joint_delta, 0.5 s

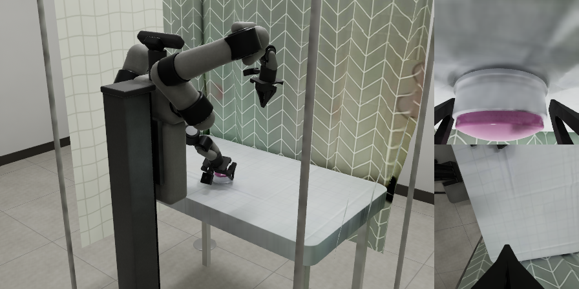R joints -125 71 -98 -119 42 46 -71, 299 -191 374, -1 14 -99, 97 -24 -4, 0. L joints -54 34 -102 -111 -78 23 -68, 349 33 24, 51 10 -85, -18 98 0, 89. Camera -1063 -1126 824, 72 60 -34, 64 -77 0

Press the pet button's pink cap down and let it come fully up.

L463521501451511501482501
